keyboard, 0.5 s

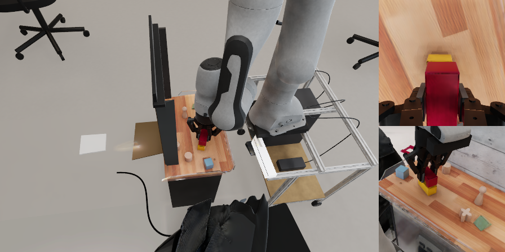R 60 762 486, -2 100 -9, 98 0 -21, 27. Camera 819, 1 82 57, 100 -1 0

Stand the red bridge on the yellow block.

> f1 x27
